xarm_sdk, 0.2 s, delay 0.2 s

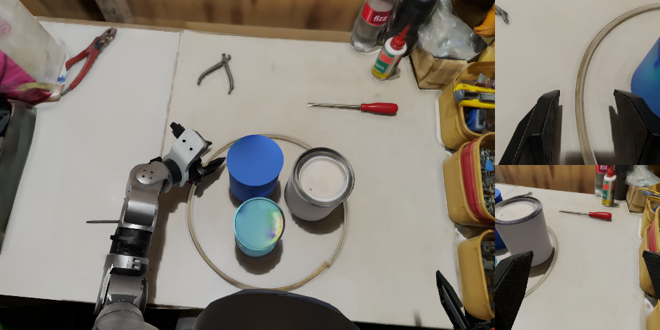R 169 -275 201, 89 38 -25, 38 -92 -3, 82. L 351 135 35, 64 -55 -53, -64 -76 2, 40. Camera 98 29 732, 32 5 -95, 16 -99 0
right.set_servo_cartesian([168.9, -274.9, 201.1, -172.8, -75.5, 15.6])
right.set_gripper_position(850)
left.set_servo_cartesian([350.8, 135.0, 35.3, 178.0, -58.1, -38.5])
left.set_gripper_position(418)

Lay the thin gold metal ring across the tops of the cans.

left.set_servo_cartesian([353.7, 136.6, 22.6, 177.9, -58.2, -38.2])
left.set_gripper_position(411)
